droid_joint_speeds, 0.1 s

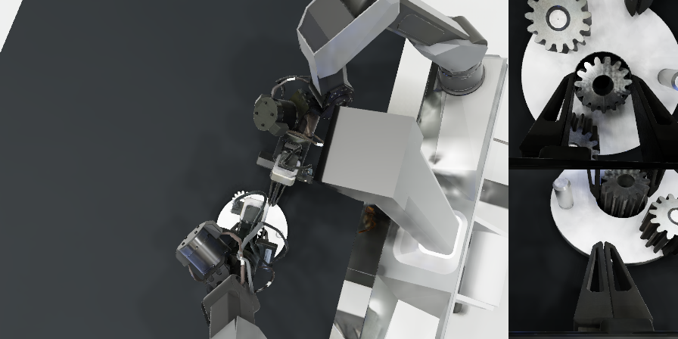R joints 44 114 -36 -53 27 -42, 241 30 18, 6 89 -45, 100 -6 1, 0. L joints -35 97 -51 5 -12 59, 265 97 22, 0 -50 -87, -100 0 0, 42. Camera 249 129 905, 5 -16 -99, -96 -29 0

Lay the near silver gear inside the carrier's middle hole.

[0.00, 0.00, 0.00, 0.00, 0.00, 0.00, 1.00, 0.00, 0.01, 0.01, 0.00, 0.00, -0.01, 0.64]
